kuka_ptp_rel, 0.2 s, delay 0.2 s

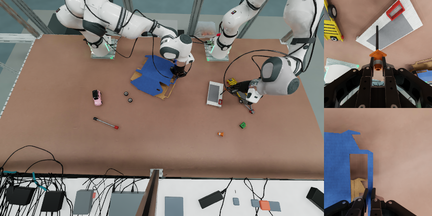R joints 40 54 37 -79 -38 120 -70, 288 143 68, 1 -1 -100, 42 91 -1, 9. L joints 35 12 -31 -126 -10 108 -25, 420 493 155, -42 -27 -86, 53 -85 1, 19. Camera 839 28 932, -32 0 -95, -2 100 1

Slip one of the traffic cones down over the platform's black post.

R: PTP_REL {A1 -0.79, A2 -1.45, A3 1.46, A4 -3.84, A5 -0.93, A6 1.47, A7 -3.99}
R: GRIP(0.0)
L: PTP_REL {A1 0.02, A2 -0.12, A3 0.02, A4 -0.07, A5 -0.05, A6 -0.03, A7 0.06}
L: GRIP(0.0)
